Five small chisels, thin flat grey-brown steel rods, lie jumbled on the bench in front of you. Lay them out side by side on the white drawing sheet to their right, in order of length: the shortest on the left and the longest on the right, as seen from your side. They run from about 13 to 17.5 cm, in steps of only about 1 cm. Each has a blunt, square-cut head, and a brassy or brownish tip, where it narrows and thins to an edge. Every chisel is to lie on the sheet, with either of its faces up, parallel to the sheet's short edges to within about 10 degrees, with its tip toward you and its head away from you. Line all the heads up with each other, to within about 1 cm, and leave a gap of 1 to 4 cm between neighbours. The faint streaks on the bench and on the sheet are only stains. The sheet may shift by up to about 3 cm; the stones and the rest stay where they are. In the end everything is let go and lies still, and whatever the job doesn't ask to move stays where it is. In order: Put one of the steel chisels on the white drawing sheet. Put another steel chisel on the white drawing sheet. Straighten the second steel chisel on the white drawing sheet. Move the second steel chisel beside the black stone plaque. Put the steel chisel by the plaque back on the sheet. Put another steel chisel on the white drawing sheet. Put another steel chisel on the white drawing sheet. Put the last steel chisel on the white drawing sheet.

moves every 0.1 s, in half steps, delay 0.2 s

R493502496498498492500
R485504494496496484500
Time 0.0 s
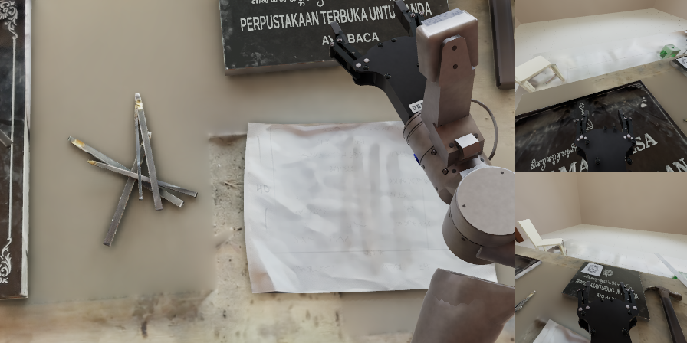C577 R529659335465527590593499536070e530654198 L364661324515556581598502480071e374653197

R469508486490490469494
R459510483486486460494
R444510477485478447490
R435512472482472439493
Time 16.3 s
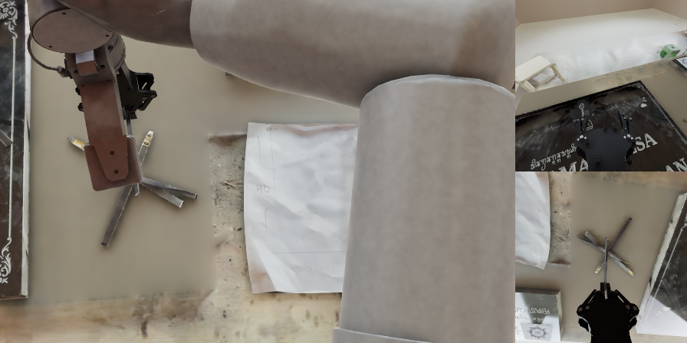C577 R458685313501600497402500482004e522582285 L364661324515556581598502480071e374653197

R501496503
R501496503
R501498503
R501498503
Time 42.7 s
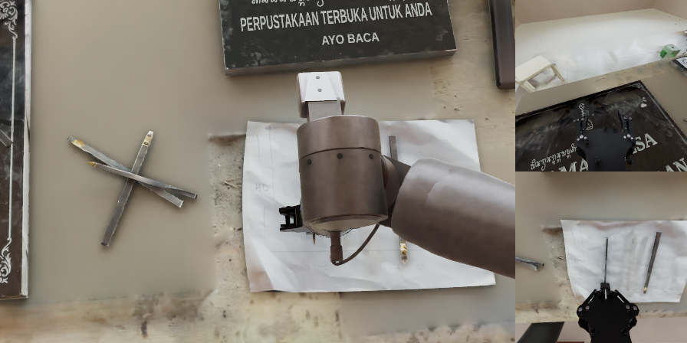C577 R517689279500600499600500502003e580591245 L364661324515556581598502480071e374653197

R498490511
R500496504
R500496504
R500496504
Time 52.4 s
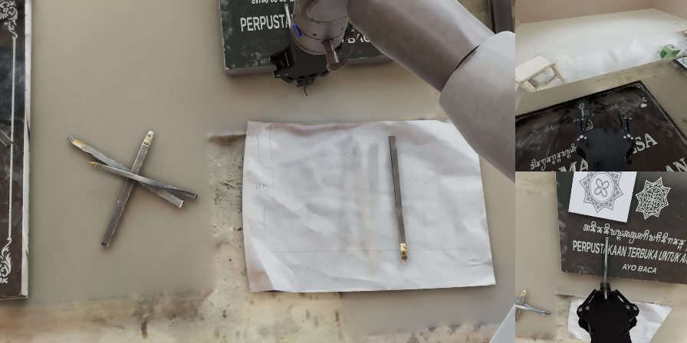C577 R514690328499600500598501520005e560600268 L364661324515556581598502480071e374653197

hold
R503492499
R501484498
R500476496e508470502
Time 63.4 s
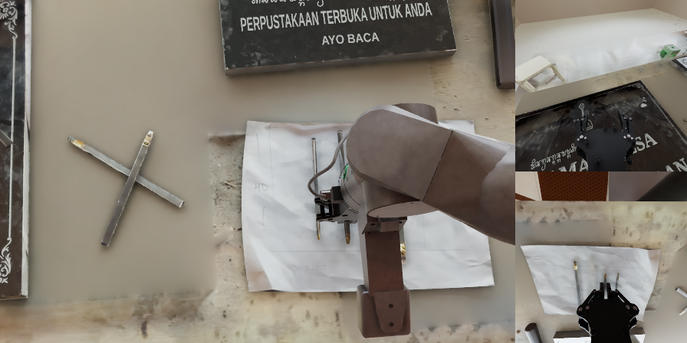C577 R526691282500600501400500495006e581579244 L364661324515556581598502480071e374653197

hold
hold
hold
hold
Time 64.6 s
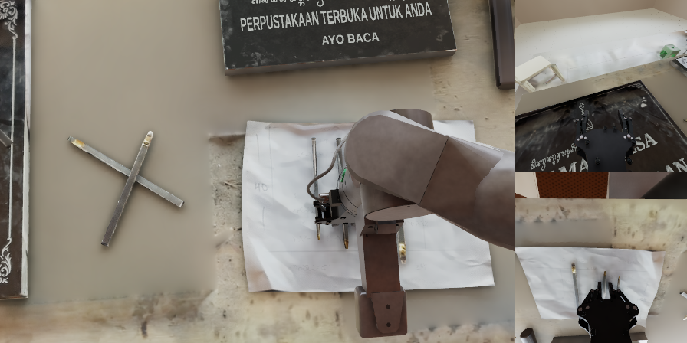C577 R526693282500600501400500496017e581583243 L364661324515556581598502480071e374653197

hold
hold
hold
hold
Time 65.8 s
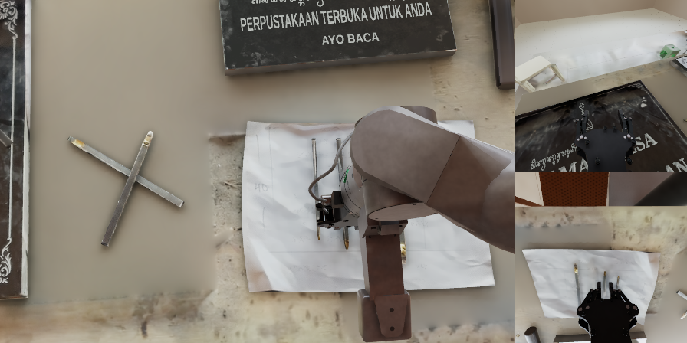C577 R527689281500600499400500496018e582583242 L364661324515556581598502480071e374653197

R393464516502512501505
R378480519502514501505
R372492518502514501500
R373498516502516501500
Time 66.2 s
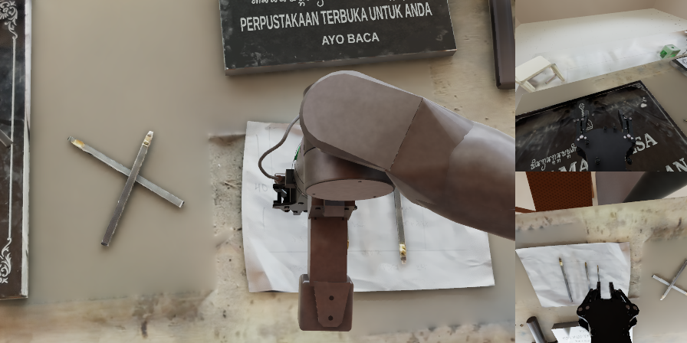C577 R511681284500600499400500506021e577583250 L364661324515556581598502480071e374653197

R373500516500516500500
R371498515500516500500
R372500518503516499500
R373502516502516501500e381500565
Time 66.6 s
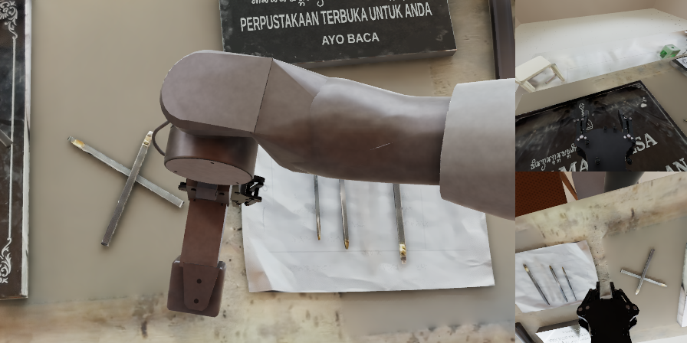C577 R486680287500600499402500519023e559583270 L364661324515556581598502480071e374653197

R389510512500514500500e390498549
R408516516501512498500
R441526510500508500500
R464530502
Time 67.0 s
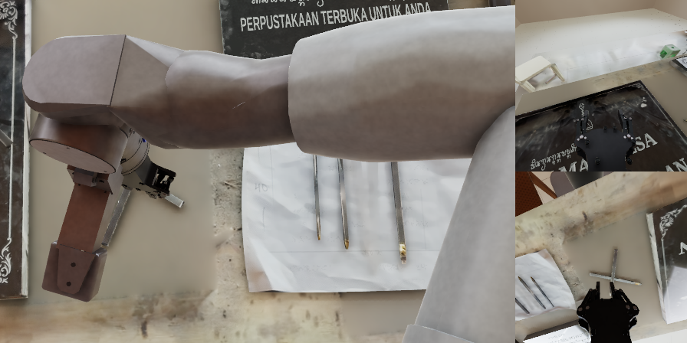C577 R463682290500600500405500531023e539584282 L364661324515556581598502480071e374653197

R486520501e478496506
R496508500e486486504
R501498505
R500496504
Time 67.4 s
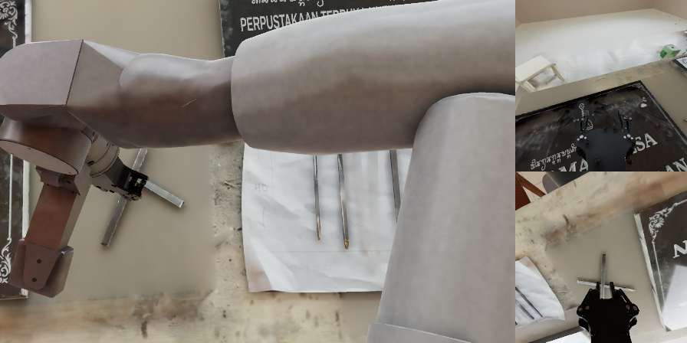C577 R457686290499600499406500533023e531586284 L364661324515556581598502480071e374653197

hold
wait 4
R501510498505500499500
R503520495508500498500
R503524490506498497500
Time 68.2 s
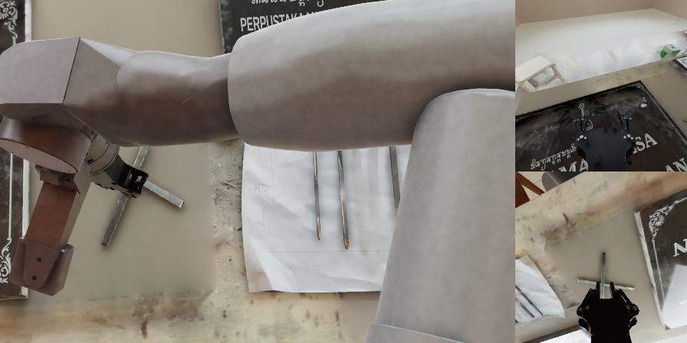C577 R457686291500600500406499533023e531585284 L364661324515556581598502480071e374653197

R502526492
R500526496e485500503
R501524498e485498503
R502516501501500498493
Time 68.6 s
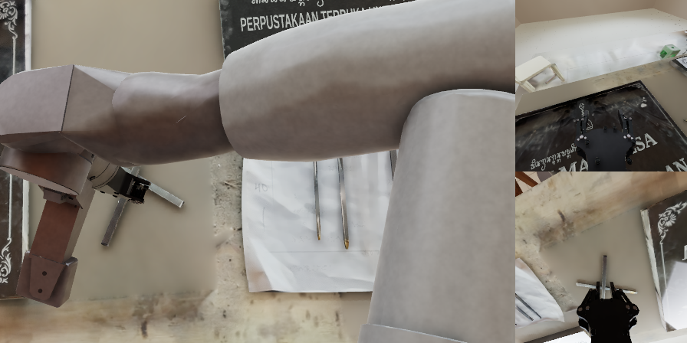C577 R457691290501600504406499533023e529586284 L364661324515556581598502480071e374653197

R502510501501500498493
R500506500500500500488
R501506498500500500492
R500504500500500500486
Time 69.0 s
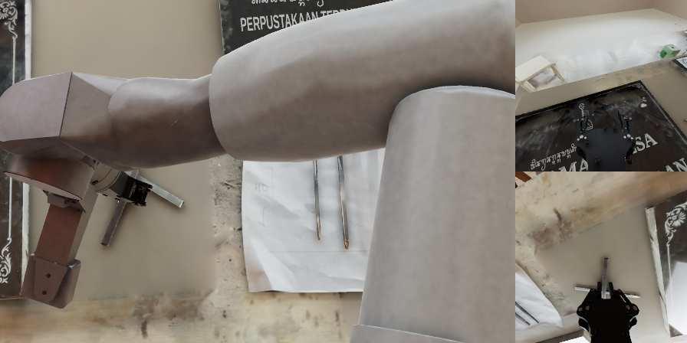C577 R457693290501600504406500533016e527586285 L364661324515556581598502480071e374653197

R500502500500500500490
R500502500500500500491
R500502500500500500492
R500502500500500500492
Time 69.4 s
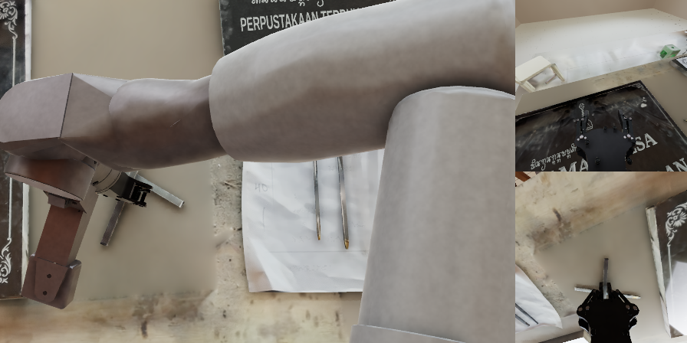C577 R457694290501600504406500533009e527586285 L364661324515556581598502480071e374653197

R500492500
R500480500
R501460498497500501492
R499444502496500502492
R498444503495500504492
R498452503494500503492
R498472503e504472498
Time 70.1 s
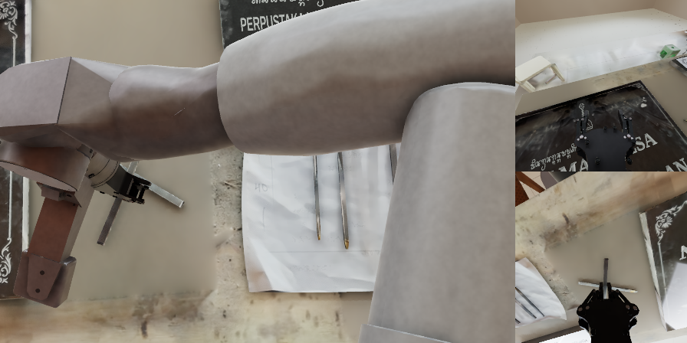C577 R458687289501600502406500533009e529583284 L364661324515556581598502480071e374653197

R497488505e498480499
R501496505
hold
hold
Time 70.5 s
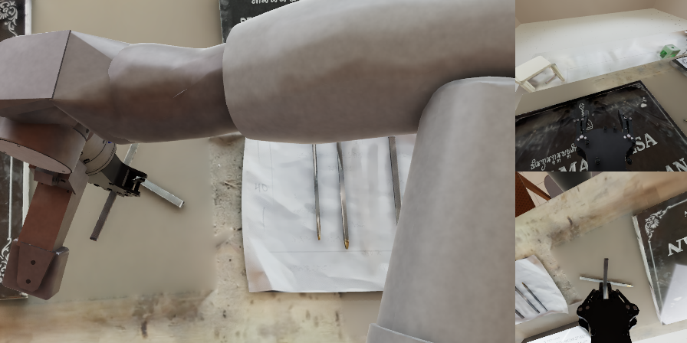C577 R457682290500600500406500533009e530579284 L364661324515556581598502480071e374653197

R513494501500512500492
R528490500500528500492
R546490501500544500492
R553492501501554503492
R568496503501570503492
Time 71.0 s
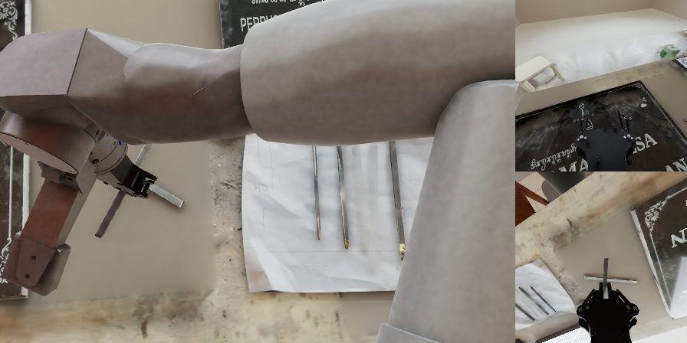C577 R461681290500600500411501546009e534579283 L364661324515556581598502480071e374653197

R579498500499580502492
R589500499497588501492
R593500499497594501492
R595500500499596502492
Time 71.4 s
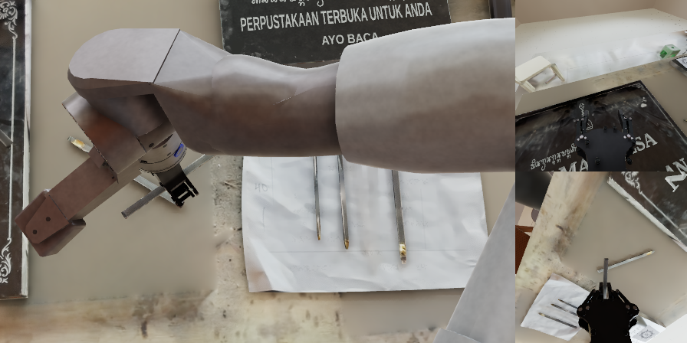C577 R476680291500600501446499584009e549582277 L364661324515556581598502480071e374653197

R596502498499594502492
R597502496497596501492
R599502497497596501492
R614496506501610498492e558458432
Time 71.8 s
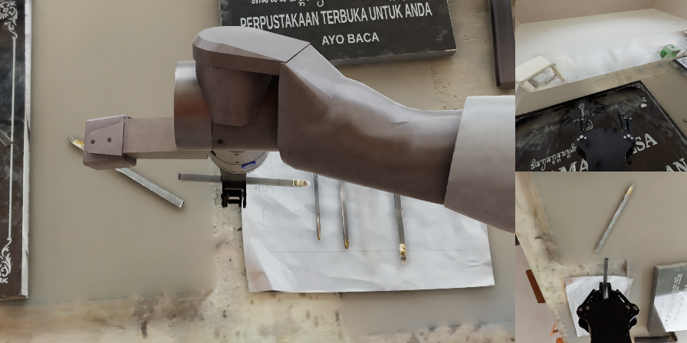C577 R494681291499600500510500600009e566589265 L364661324515556581598502480071e374653197

R636496510500628496492e568476410
R650500504498640496492e570486400
R664502501496648495492e568492391
R663514498494644494492e558498397
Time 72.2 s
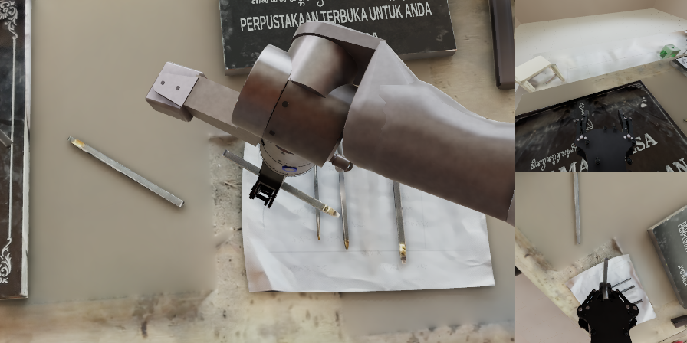C577 R506681292496600501554501584009e573585256 L364661324515556581598502480071e374653197

R650524493492632493492e546506409
R612540491494594494492e527512442
R561550494497550498492
R519548495497520501492
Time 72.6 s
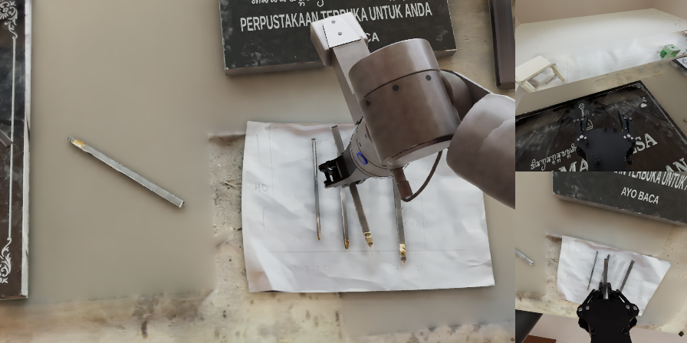C577 R530684293499600501598501520009e581584243 L364661324515556581598502480071e374653197

R509542496498508499492
R502524497
R500510496
hold
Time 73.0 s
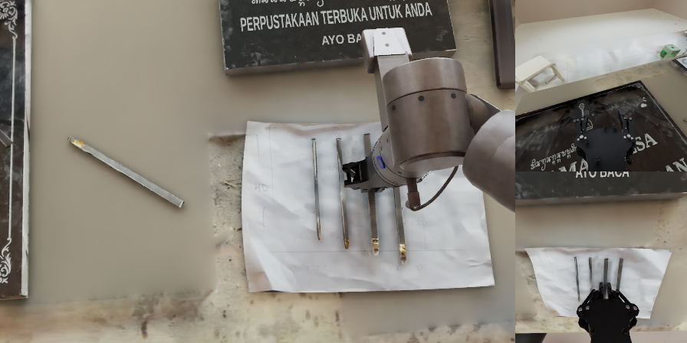C577 R536692293499600500600501505009e582586241 L364661324515556581598502480071e374653197

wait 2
R500504500
R498506499
R498504499500500500514
R500500500500500500514
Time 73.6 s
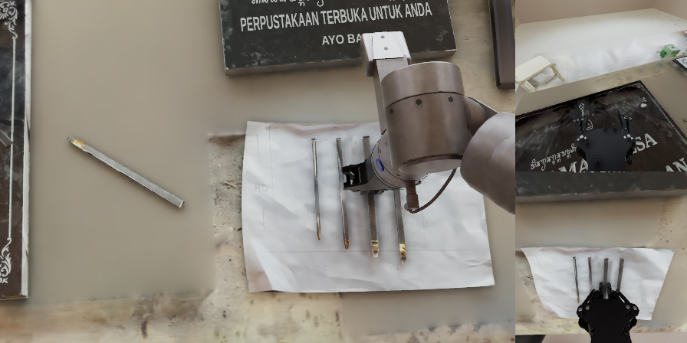C577 R536693292499600500600501505009e582586242 L364661324515556581598502480071e374653197

R500490500500500500512
R500482500
R493462500502496501500
R484446504502494501500
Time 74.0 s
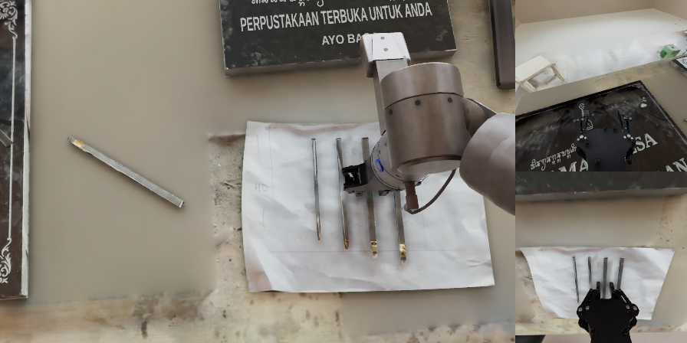C577 R536693292500600500600500504022e582586242 L364661324515556581598502480071e374653197

R446442510502482501500
R414446512502468501500
R380466511502456501500
R366484512502450501500
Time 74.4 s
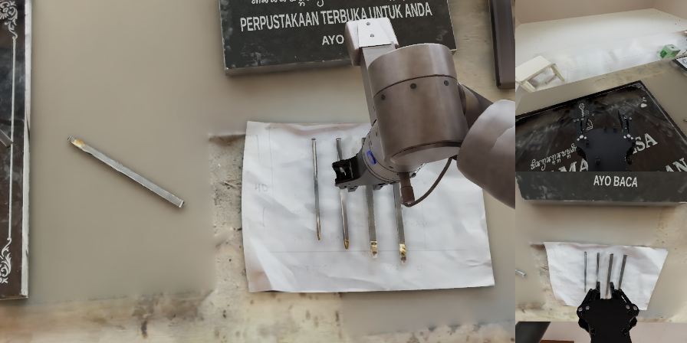C577 R529684292500600499599500513022e581585244 L364661324515556581598502480071e374653197

R356494509502448501500e425510605
R357498507500448500500e412516599
R355502506500448500500
R356500509500448500500
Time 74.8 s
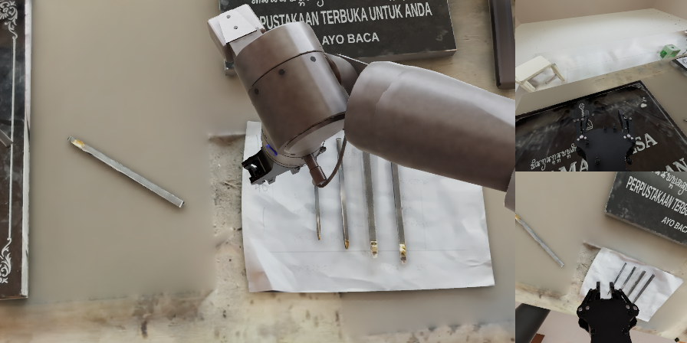C577 R503680295499600500589500545022e568583262 L364661324515556581598502480071e374653197

R358500510500450500500
R358500510500452500500
R376512506499458502500
R396522504501464503500e398504533
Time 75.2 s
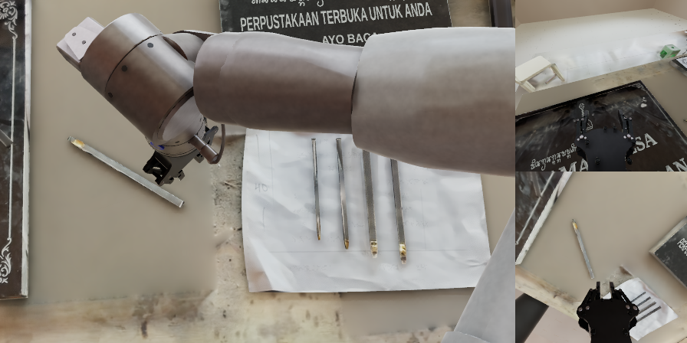C577 R475680297500600500568500573022e547586278 L364661324515556581598502480071e374653197

R436532499500478500500e426496519
R467532504501488498500
R490522506
R498510496e492498502
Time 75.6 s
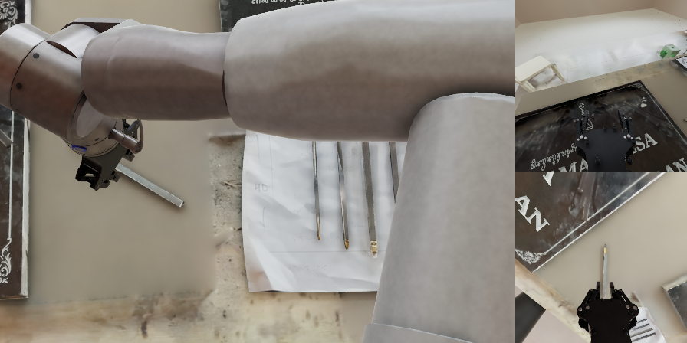C577 R457685298499600500550501586022e530587284 L364661324515556581598502480071e374653197

Re495490501
hold
hold
hold
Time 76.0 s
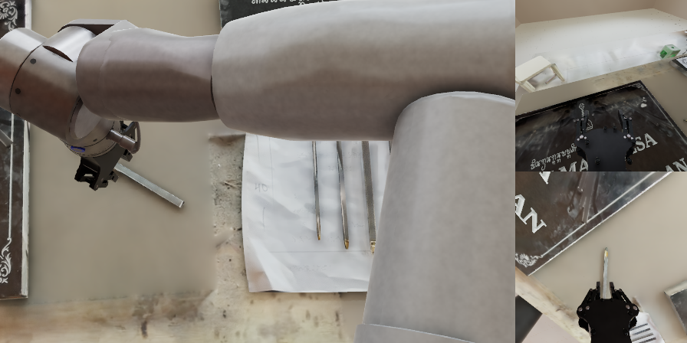C577 R456687298499600500550501587022e528588285 L364661324515556581598502480071e374653197

hold
R499508502
R500518504
R501526503e482492503
R503528499e479484504
R506522506
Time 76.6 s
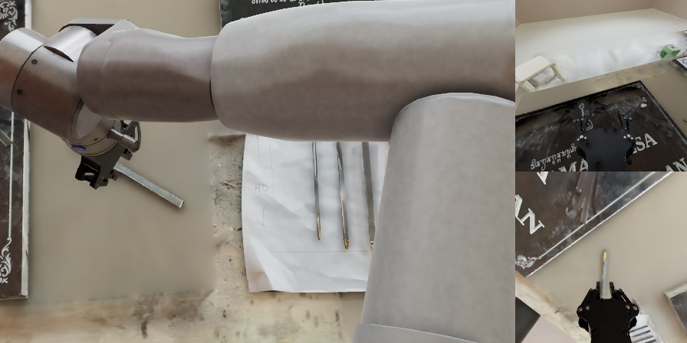C577 R456689298498600499550501587022e527589285 L364661324515556581598502480071e374653197

R503520506
R502516501501500498494
R501514498501500498494e482484503
R500510500500500500489e482476503
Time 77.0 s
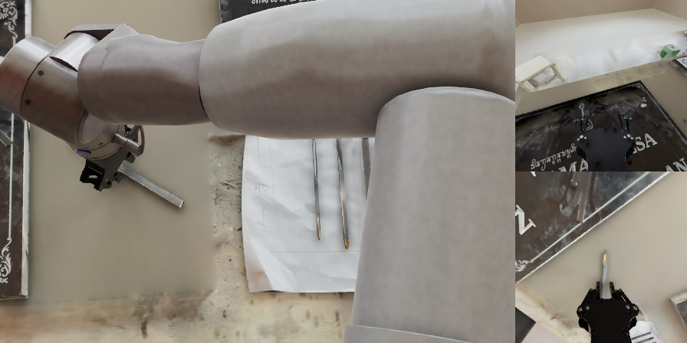C577 R456693298499600500550501587021e525587285 L364661324515556581598502480071e374653197

R502504504501498498492
R505502503501500498486
R505502503501500498489
R502502504500500500491
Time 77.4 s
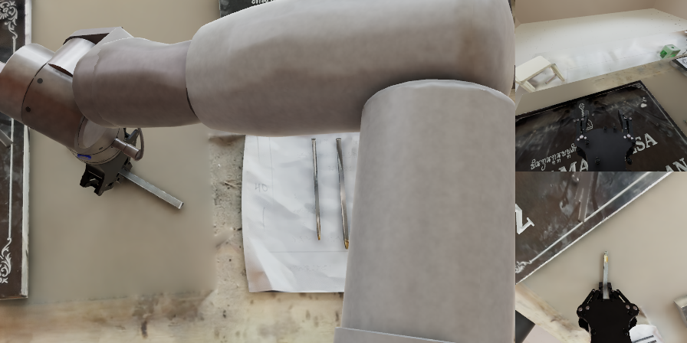C577 R456695298499600499549501587010e522585285 L364661324515556581598502480071e374653197

R503502502500500500492
R503502502500500500492
R502490501
R502478501
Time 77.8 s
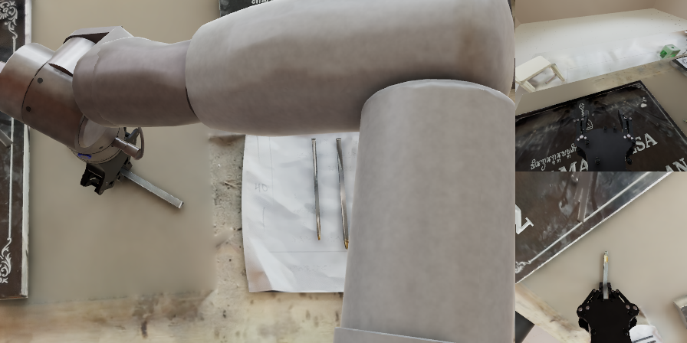C577 R456695298499600500549501587009e522584285 L364661324515556581598502480071e374653197

R500458500e498456499
R499442502e499444497
R499442506
R499450502
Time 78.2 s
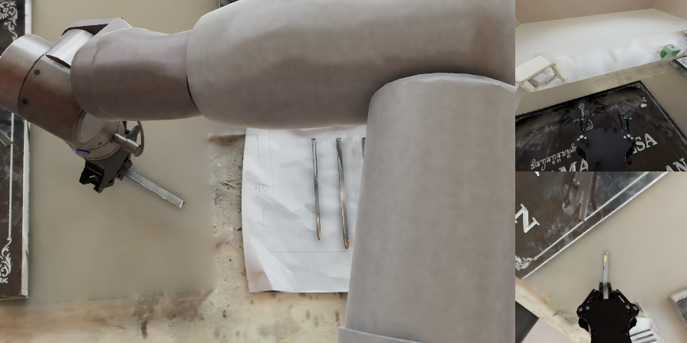C577 R457689298499600499550501587009e523580285 L364661324515556581598502480071e374653197

R499470502
R496486502
hold
hold
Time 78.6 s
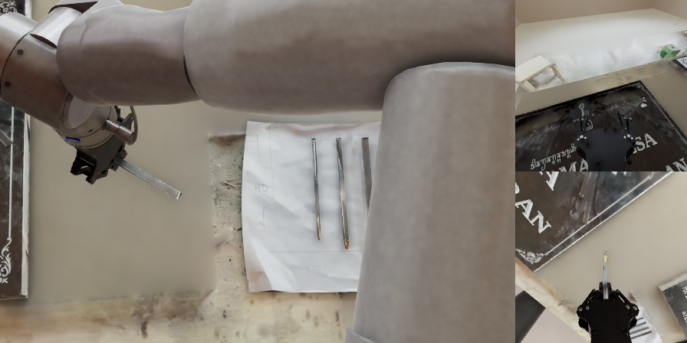C577 R457682298499600500550501587009e524574284 L364661324515556581598502480071e374653197

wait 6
R517496498500490500492
R533492496500480500492
R554494495500468500492
R567496493500460500492e549468484
R586498488500452500492e555452477
